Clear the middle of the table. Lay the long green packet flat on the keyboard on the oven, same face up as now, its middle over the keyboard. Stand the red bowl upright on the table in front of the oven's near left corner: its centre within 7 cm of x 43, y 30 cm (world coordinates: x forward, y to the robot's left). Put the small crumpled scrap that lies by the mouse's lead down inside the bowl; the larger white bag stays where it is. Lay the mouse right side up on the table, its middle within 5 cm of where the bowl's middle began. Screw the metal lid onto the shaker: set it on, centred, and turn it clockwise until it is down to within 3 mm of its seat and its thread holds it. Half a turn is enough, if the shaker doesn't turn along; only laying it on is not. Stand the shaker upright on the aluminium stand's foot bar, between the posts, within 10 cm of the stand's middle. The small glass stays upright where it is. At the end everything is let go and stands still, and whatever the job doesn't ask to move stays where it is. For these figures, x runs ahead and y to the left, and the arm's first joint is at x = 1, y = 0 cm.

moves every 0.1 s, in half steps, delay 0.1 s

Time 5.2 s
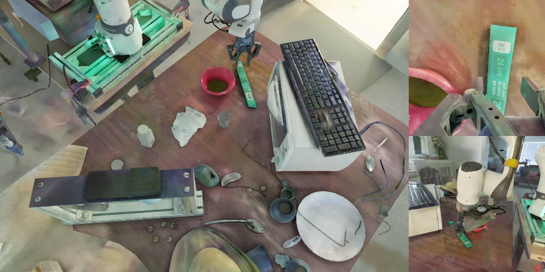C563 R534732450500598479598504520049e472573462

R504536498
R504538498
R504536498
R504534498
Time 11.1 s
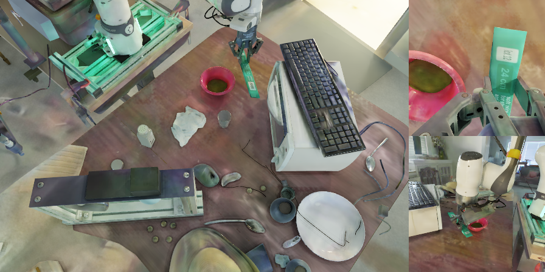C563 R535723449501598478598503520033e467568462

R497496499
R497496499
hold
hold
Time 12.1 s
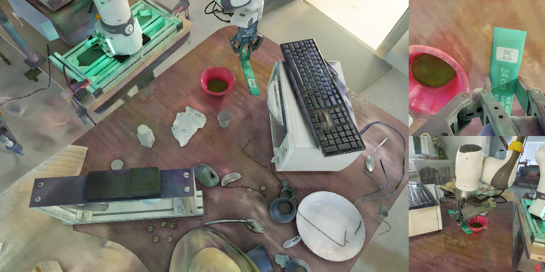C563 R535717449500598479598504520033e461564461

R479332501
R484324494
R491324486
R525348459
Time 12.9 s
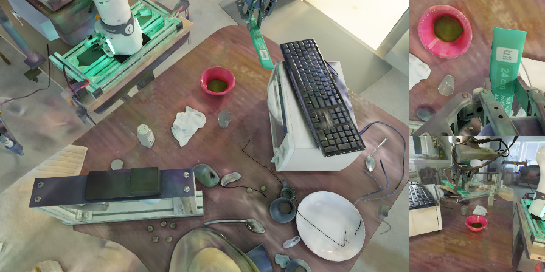C563 R539672440502598479598502521033e435551462

R659524382
R664534384
R665534386
R659532393
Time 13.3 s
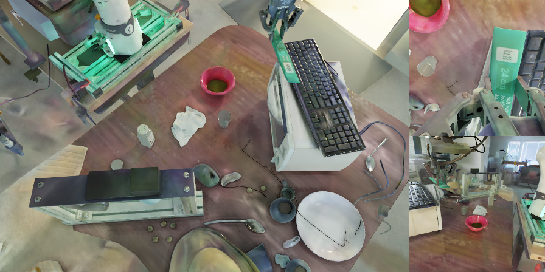C563 R559671422503598480598501520033e450558457

R651528399
R631534413498500501490
R615542425
R587556445
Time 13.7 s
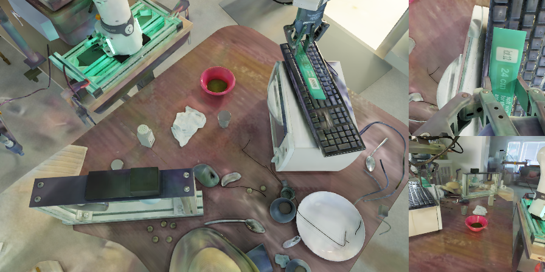C563 R574672411503598480598501520033e463566452

R565566460
R547562473
R535554481
R531544485
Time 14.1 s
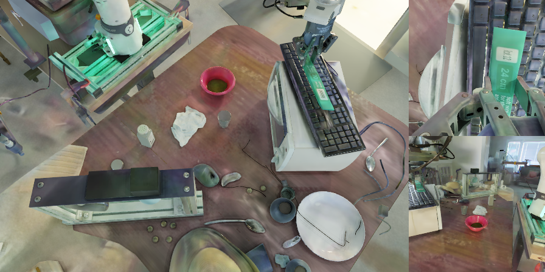C563 R580680407501598481598503520033e470573449

R529540486
R526532485
R528526484
R529520486497500495518
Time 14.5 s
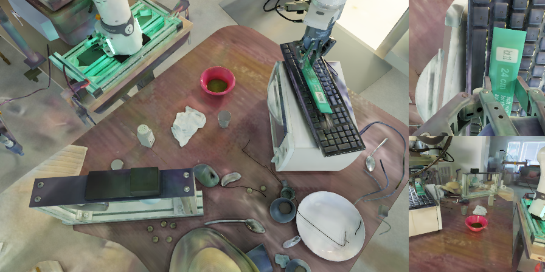C563 R580682407500598481598504520033e472575449

R529518486497500495518
R528518484497500495518
R526520485496500495511
R526520485
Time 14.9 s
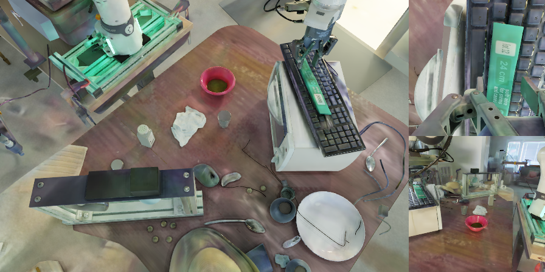C563 R580682407501598481598503520050e472575449

R526520485
R526520485
R526520485
R526520485
R523520487
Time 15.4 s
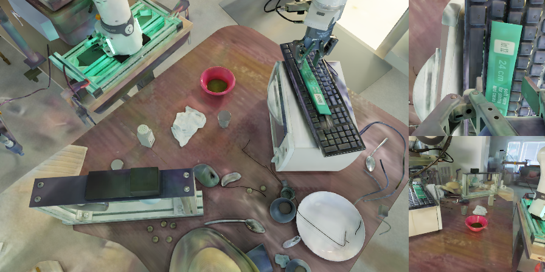C563 R581682407502598481598502520051e472575449

R516516492
R510508497
R504500500
R502494499
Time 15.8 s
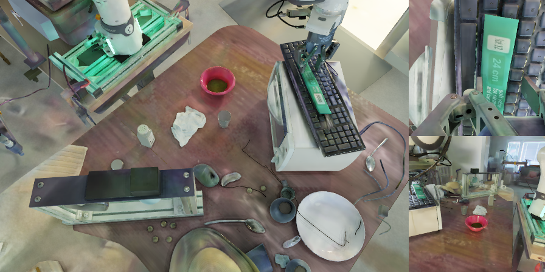C563 R583685405503598480598502520051e474578449

R500494500
R498496501
R496498502
R496498500
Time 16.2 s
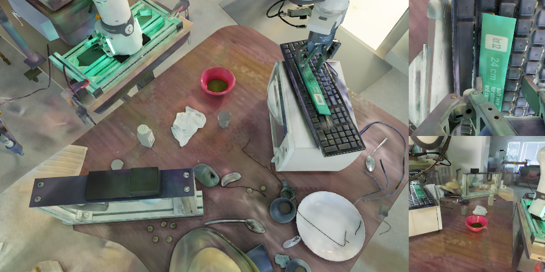C563 R584685405503598479598501521051e474577449

R496498500
R496498500
R496498500
R496498500
R496498500
R496498502
R496498502
R496474500
R496450500
R478424477503490501500
R458406458506478504500
R429430430510464506500
R408462409514452507500
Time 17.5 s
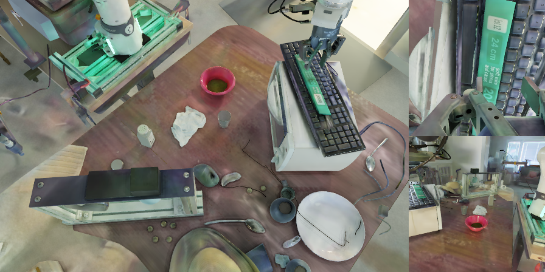C563 R584676401505598479596501527051e472575448

R394496402517446507500
R392516403519442507500
R399524409519440507500
R403526413518438505500
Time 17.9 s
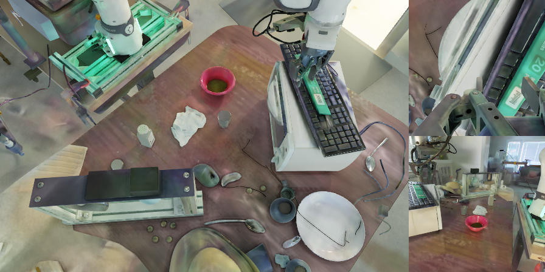C563 R570675382504599486586504550051e465572441

R408530413518436505500
R408536409516436506500
R408548404514434507500
R409560402515434508500
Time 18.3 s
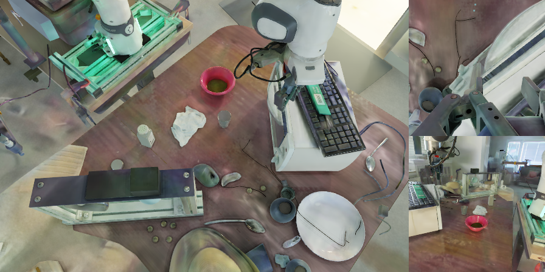C563 R555679364502600493566504575051e461572432

R412572400516434510500
R418576397516434510500
R427586398513438509500
R433594397511440510500
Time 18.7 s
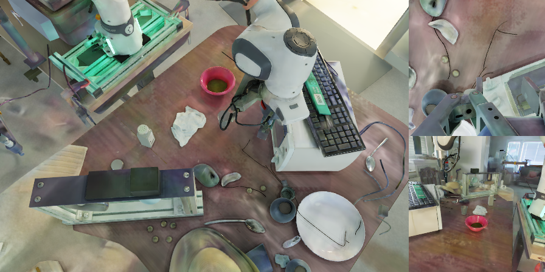C563 R538692346497600499534502594051e459579421

R444604411509448509500
R455610424506456508500
R471604448504468505500
R484598461504476503500
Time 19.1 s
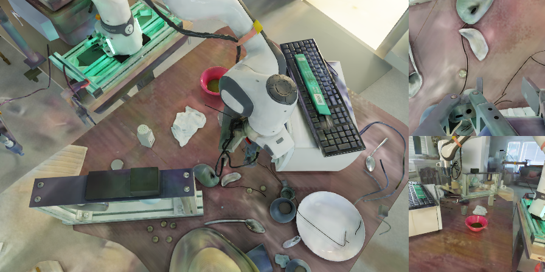C563 R527708334491600501512500599051e460588412

R499578474502484499500
R505560482501490497500
R509534487500494496500
R509514487500496496500
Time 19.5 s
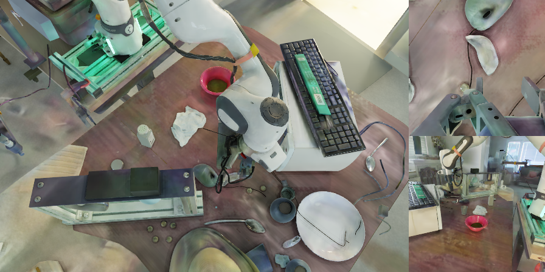C563 R525719332489599501507499600051e461595409

R509500487500496496500
R508494489
R506496490
R504498494
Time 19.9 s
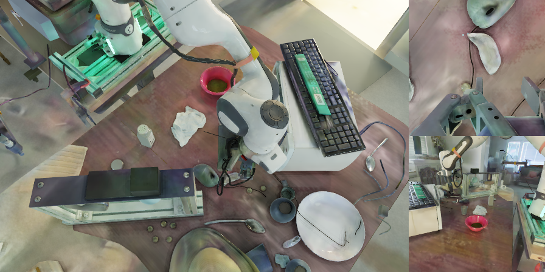C563 R526720331489599501506500600051e461597408

R504500494
R504500494
R504500494
R504500494
R504500494
R503500496
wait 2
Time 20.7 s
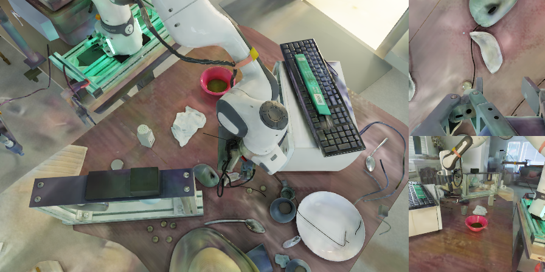C563 R526720331490600501505499600051e461597407

hold
hold
hold
hold
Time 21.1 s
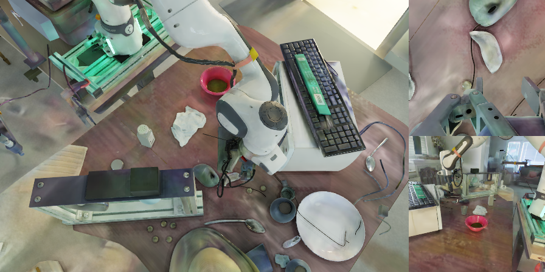C563 R526720331491600501505499600051e460597407

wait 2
R496522500499494494500
R492546502499490489500
R487564506498486487500
R481572511500486487500
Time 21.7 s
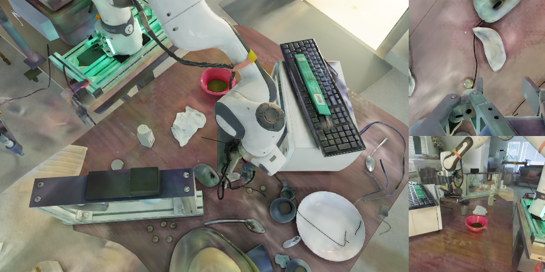C563 R527723330494600500502500600051e460598406

R484562512502488490500
R486548513501492493500
R493536512500494496500
R497530512
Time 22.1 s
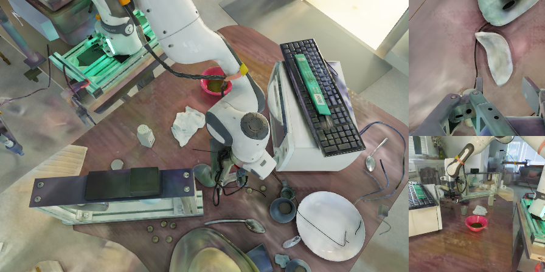C563 R525733330499600500496500600051e459602403

R497530512
R496532511
R495534507
R495532504
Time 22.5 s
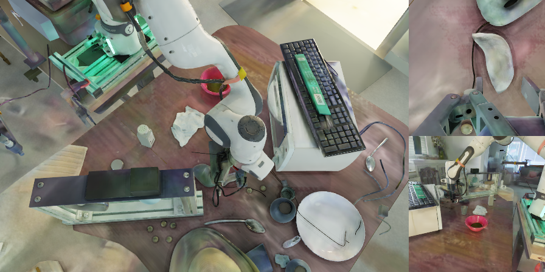C563 R525738331500600500495500600051e459605402

R496522502
R497512499
R499504498
hold
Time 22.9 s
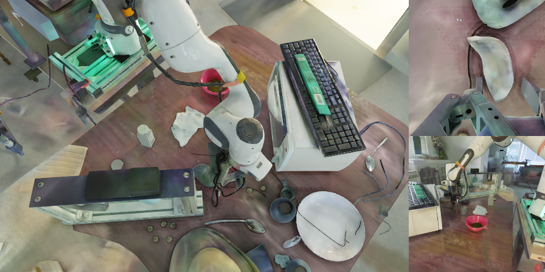C563 R525741332500600500495500600051e459606402

hold
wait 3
R497500499501500502460
R497500499501500502460
R497500499501500502460
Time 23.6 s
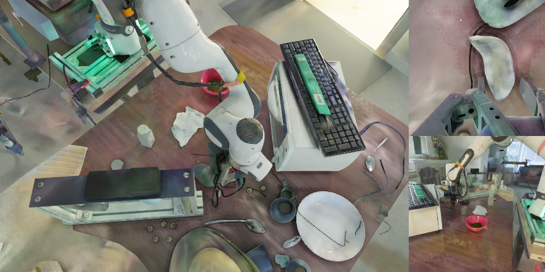C563 R525741331500600500495500600042e459606402

R498500501501500502463
R498500501501500502473
R499500503501500502473
R499500503501500502473
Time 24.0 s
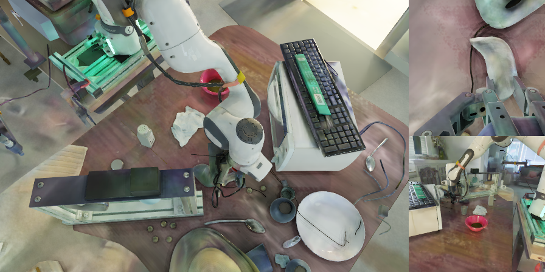C563 R525741331500600500495500600027e459606402

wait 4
R499480503
R499462503
R498434501
R495410504
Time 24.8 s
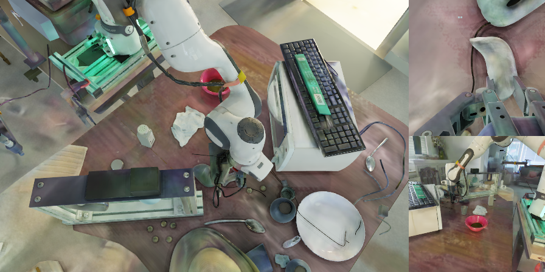C563 R525740330500600500494500600027e459606402

R495402507
R491406513
R488426521
R486444527
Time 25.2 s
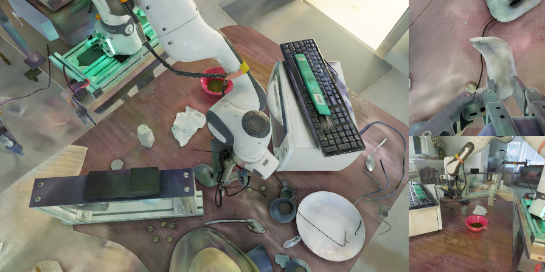C563 R526728328500600498494502600027e458600404

R487466528
R487478528
R489486528
R489488528
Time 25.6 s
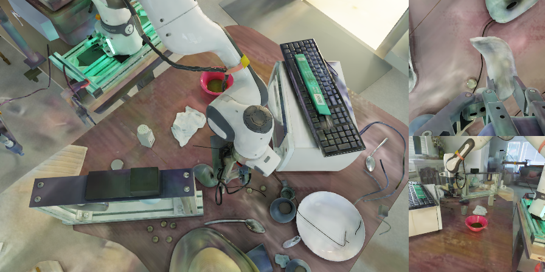C563 R526724328499600498494502600027e458597405

R491486527
R492486524
R492484524
R492484524
R492484524
R492484524
R492484524
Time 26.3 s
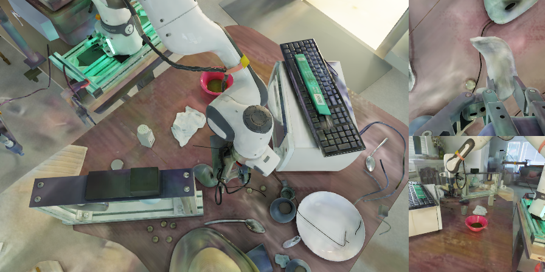C563 R525724328499600499494501600027e457596405

R492486521
R494490516
R494496510
R496500506
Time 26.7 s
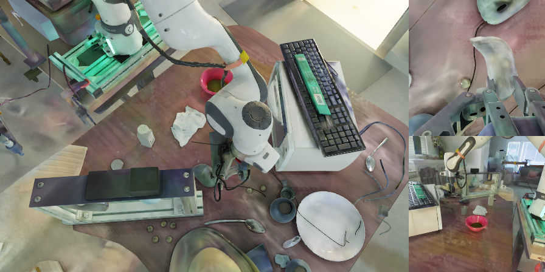C563 R525722331499600500495500600027e457594406

R497504504
R498504501
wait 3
R496496524
R493490550
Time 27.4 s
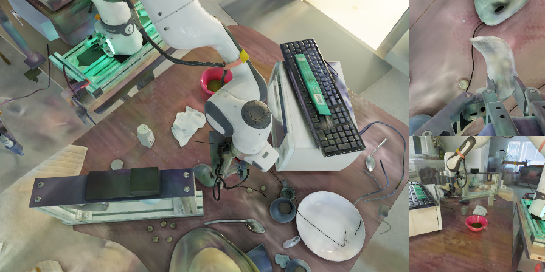C563 R525722331499600500495500600027e457593406

R489480587
R486470615
R480460645
R476454662495504498490
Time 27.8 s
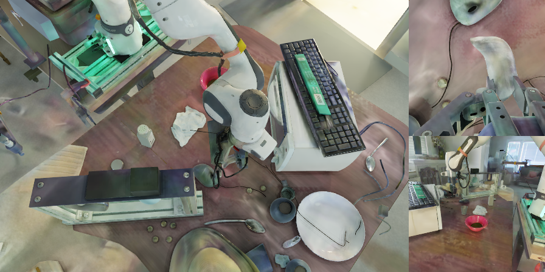C563 R524721343499600502493498600027e455587410

R471456676495506498490
R468458679495506498490
R466466680495506498490
R465470678495504498490
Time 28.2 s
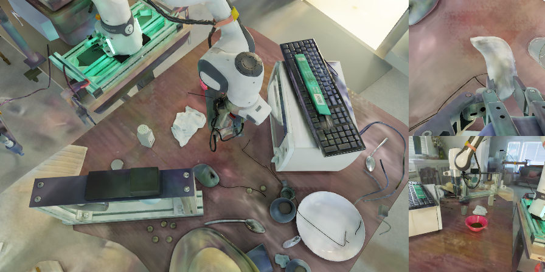C563 R521716369499600503493497600027e453573421

R468480675495504498490
R472486673495504498490
R475494670494504496490
R479500665494504496490
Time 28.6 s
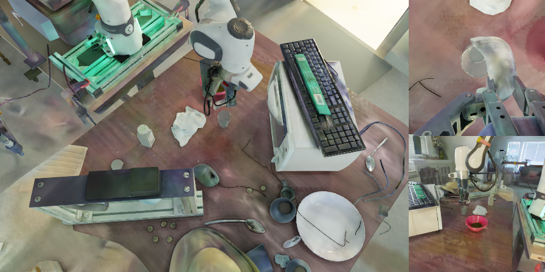C563 R517715397498600503493497600027e450564433

R481504651494504496490
R485506636494504496490
R493504610493504495490
R498504589495504494490
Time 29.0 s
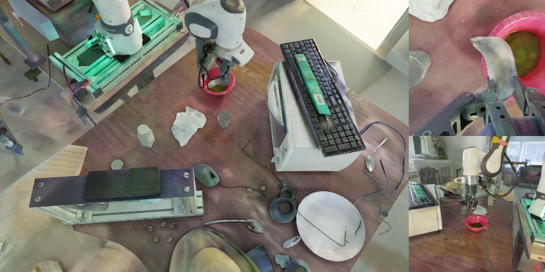C563 R512718421497600503494497600027e450560442

R503500563495502494490
R508496545495502494490
R515494522495502494490
R517492507495502494490
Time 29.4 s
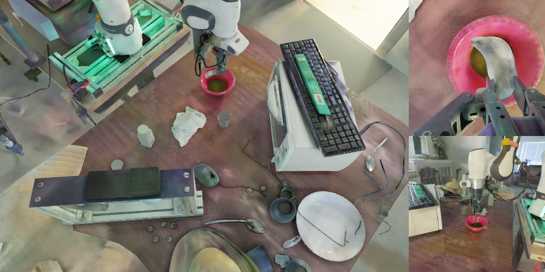C563 R510719433497600502494498600027e450559446

R519490498495502494490
R520490495496502495490
R520490495496502495490
R520490495496502495490
R520492495496502495490
R520492495496502495490
R520492495496502495490
R520492495496502495490
R520492495496502495490
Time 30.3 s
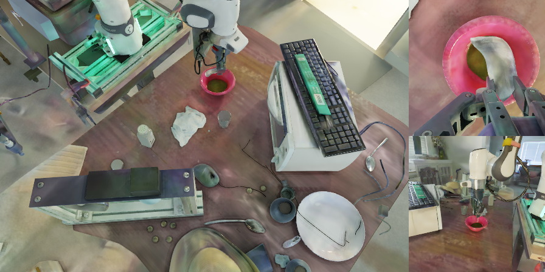C563 R510719434498600502494498600027e450559447

R519492493496502495490
R515494495
R511498495
R507500497
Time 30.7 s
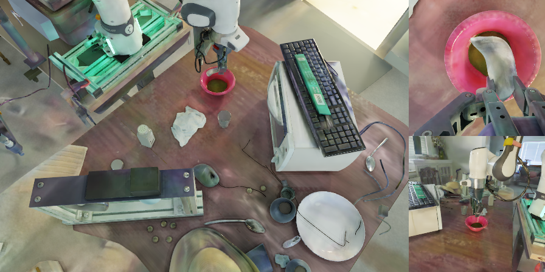C563 R511718433499600500495500600027e450559447

R507500497
R507500497
R507500497
R505502497
R505502497
R505502497
R505502497
R505502497
R505502497
R504502498
hold
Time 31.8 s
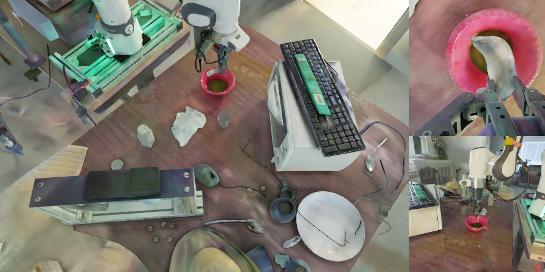C563 R512718433500600500495500600026e450559448

hold
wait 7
R500530500
R500554500
R501580502
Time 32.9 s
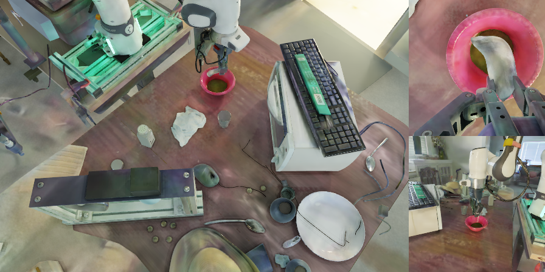C563 R512720433500600499495501600026e452561447

R501596502
R504590503
R504580500
R508562498
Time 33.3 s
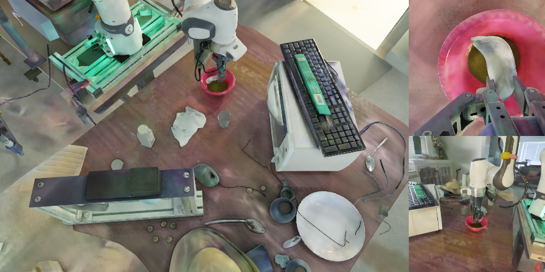C563 R511731433499600500495500600026e460567444

R508548498
R508528498502500499516
R508514498501500497516
R506504499501500497516
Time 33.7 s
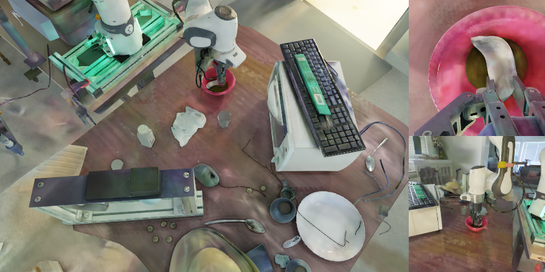C563 R511738433499600500495500600030e467572443

R504500498499500498509
hold
hold
hold
